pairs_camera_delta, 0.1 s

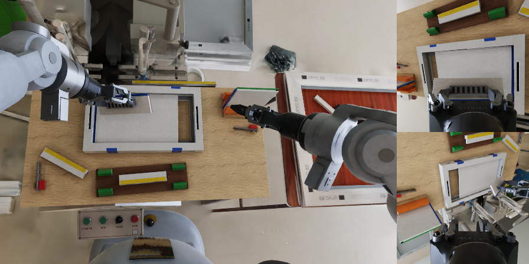R 93 -48 664, -59 -27 76, -75 -17 -64, 40. L -199 -70 772, 28 17 95, -96 2 28, 76. Camera 1068, 16 -27 -95

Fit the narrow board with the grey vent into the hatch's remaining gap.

R: position x=+0 y=+0 z=+0 grip=+1 | L: position x=+21 y=+2 z=+3 rotation rx=-3.7 ry=+2.8 rz=-8.3 grip=-40
